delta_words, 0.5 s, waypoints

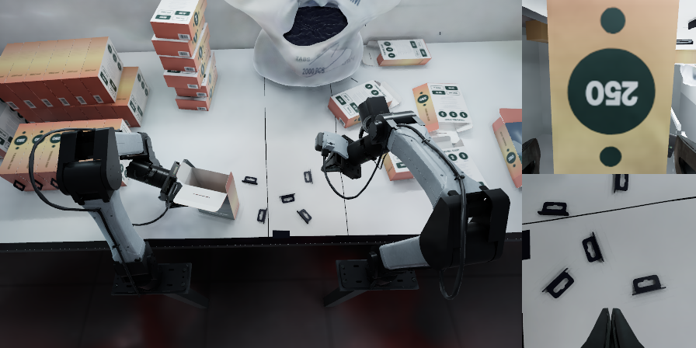R 162 687 399, -60 80 6, 12 2 99, 3. L -196 742 362, 93 28 -24, 24 3 97, 85. Camera 851, -2 87 49, 100 2 0

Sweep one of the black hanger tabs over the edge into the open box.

R right 0 close 1 L left 58 up 54 away 18 tipaway 14 cw 1 tipleft 23 close 1
